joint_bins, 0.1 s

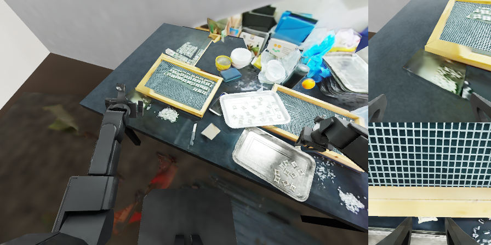R joints -10 54 30 -76 -71 -31 64, 434 -493 22, 0 -1 -100, -47 -88 1, 38. L joints 6 -9 0 86 1 -1 -34, 613 273 97, 85 8 -52, 1 -99 -14, 99. Torso joints 33. Base. Camera 220 24 603, 49 0 -87, 0 -100 0

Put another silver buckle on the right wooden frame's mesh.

128 128 128 127 128 128 128 94 128 128 128 128 128 128 128 252 128 128 128 128
